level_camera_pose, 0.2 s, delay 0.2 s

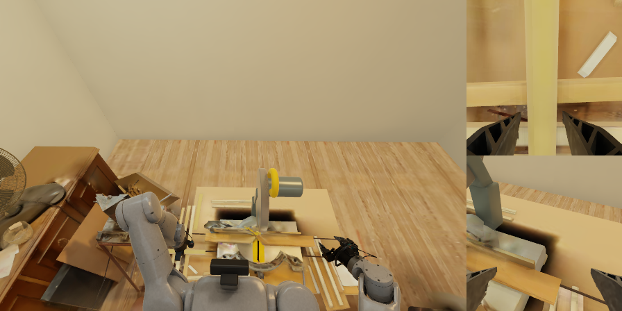R 403 940 316, -23 60 77, 95 -2 30, 78. L -293 1158 340, 0 100 0, -3 0 -100, 35. Camera 1239, -1 75 66, 100 2 0
R601735329477560577595498530078 L427790335500600500497500400035

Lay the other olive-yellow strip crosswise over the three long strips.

L427784336500600500497500400037
